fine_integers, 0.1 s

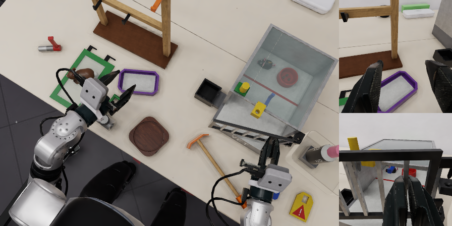R 354 -176 162, 96 27 4, 27 -96 -1, 5. L 301 186 142, 97 -17 -20, -17 -98 2, 49. Camera 145 -36 849, 20 12 -97, 52 -85 0
35443,-17560,16153,-20249,-2722,-21155,493,30111,18574,14208,23304,-1833,19062,4923

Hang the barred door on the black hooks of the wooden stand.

34749,-14963,17693,-20228,-2056,-22549,0,29651,17565,17297,22462,-823,20556,1622
